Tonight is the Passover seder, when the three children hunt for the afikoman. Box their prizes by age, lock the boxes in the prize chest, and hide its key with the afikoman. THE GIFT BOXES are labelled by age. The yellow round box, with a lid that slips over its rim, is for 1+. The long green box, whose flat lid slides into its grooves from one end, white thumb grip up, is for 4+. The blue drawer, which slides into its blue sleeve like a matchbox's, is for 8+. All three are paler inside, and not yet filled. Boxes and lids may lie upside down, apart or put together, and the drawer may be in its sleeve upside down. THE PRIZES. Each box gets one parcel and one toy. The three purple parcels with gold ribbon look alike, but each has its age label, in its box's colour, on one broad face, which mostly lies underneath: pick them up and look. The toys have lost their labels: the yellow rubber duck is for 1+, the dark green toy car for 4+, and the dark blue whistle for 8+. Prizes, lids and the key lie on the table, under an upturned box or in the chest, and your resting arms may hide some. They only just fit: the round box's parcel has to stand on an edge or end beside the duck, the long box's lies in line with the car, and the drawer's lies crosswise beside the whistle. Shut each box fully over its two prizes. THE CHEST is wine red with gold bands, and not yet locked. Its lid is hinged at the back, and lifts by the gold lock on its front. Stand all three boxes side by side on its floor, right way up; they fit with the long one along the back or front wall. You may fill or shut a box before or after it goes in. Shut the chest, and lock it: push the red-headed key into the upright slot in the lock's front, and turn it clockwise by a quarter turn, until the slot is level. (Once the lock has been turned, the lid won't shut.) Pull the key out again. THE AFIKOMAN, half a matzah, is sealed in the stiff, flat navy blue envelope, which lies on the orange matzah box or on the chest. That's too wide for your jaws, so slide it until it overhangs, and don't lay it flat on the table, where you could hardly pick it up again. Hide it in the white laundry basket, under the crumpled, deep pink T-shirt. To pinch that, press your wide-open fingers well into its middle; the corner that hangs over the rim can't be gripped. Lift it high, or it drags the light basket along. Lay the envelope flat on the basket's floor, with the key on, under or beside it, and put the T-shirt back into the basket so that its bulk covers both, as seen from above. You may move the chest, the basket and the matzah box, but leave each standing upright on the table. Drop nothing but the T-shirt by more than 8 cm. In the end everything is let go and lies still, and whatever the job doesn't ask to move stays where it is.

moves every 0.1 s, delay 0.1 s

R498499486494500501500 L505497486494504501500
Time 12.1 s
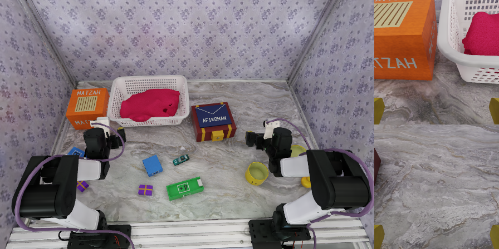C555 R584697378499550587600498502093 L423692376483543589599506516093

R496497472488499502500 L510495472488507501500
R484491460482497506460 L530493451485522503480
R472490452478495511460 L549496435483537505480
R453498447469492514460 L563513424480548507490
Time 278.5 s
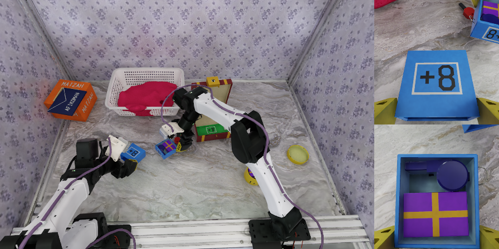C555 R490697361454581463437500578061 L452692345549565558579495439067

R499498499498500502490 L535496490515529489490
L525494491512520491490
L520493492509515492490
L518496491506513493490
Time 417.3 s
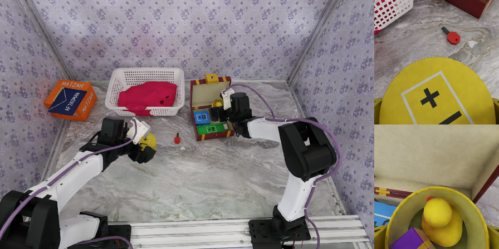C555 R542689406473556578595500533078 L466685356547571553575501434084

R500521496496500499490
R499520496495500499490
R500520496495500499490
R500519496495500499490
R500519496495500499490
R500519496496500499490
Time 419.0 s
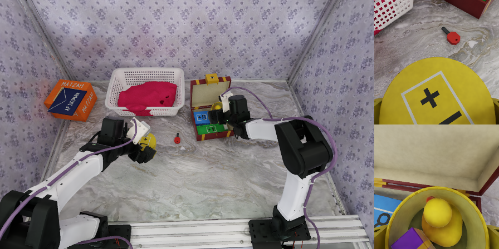C555 R541694405473559576595501533078 L466685356547571553575501434084

hold
R501504500499500500490
R500508500497500499490
R500511500496500499490
R500514501496500499490
R500512502496500499490
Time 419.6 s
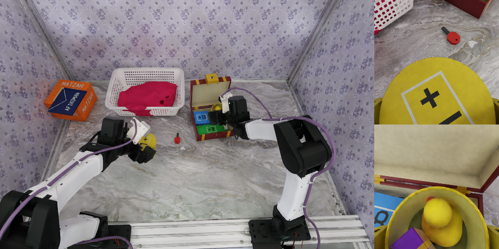C555 R541696405474561575595501533078 L466685356547571553575501434084

R500510503496500499490
R500504504
R499500505
R499497505
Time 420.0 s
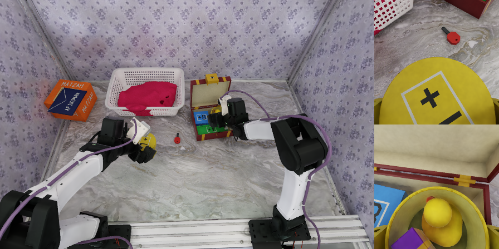C555 R542700404474563573595501533078 L466685356547571553575501434084

R499497505
R499497505
R499497505
R500497504
R500497503
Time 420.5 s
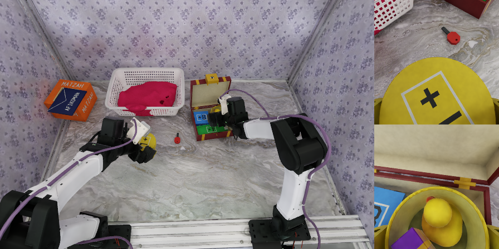C555 R541700405475564573595501533078 L466685356547571553575501434084

hold
hold
hold
hold
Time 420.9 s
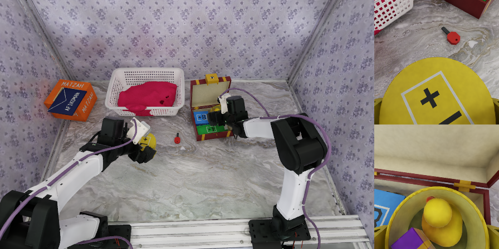C555 R541699405475564572595501532078 L466685356547571553575501434084

R500500500501500500514
R499500500501500500514
R500500500501500500510
hold
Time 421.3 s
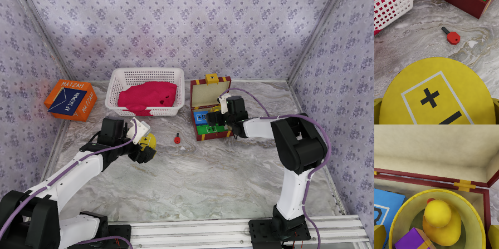C555 R541699405475564572595501532090 L466685356547571553575501434084

hold
hold
hold
hold
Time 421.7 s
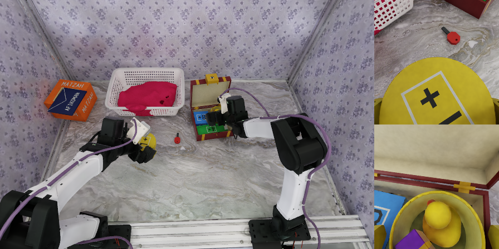C555 R541699405474563573595501533090 L466685356547571553575501434084

R502496494498500499500
R504490488497500499500
R508479476497500499500
R512466464497500499500
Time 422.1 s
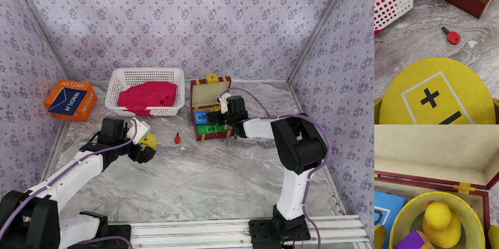C555 R541699405475564573595501533090 L466685356547571553575501434084

R512457461499500500500
R511457464501500500500
R508477474
R507497479495500498500
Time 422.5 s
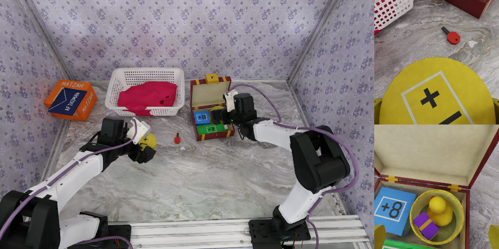C555 R544684398474559576595501532090 L466685356547571553575501434084

R505508485494500498500
R505509486494500498500
R504507487495500498500
R504506488495500499500
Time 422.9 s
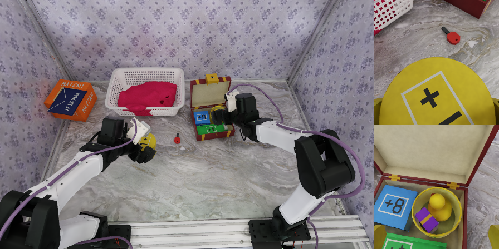C555 R545683396474561575595501532090 L466685356547571553575501434084

R503503490497500499500
R502498494
R500496498
R500497500
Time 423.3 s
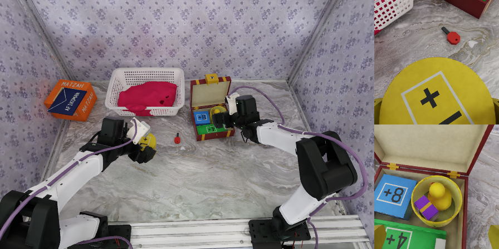C555 R546685393475564573595501532090 L466685356547571553575501434084

hold
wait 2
R506506490495480498500
R512512479491461496500
R531509477496448501500 L511497509502497498490
